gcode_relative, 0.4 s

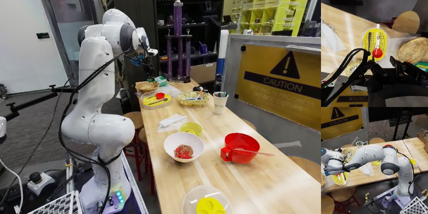R 447 532 193, 18 0 -98, 0 100 0, 60. Camera -4 -505 551, 39 79 -47, 88 -47 -6

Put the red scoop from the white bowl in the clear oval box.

G91 G1 X0.0 Y0.0 Z0.0 A0.0 B0.0 C0.0 S60.4
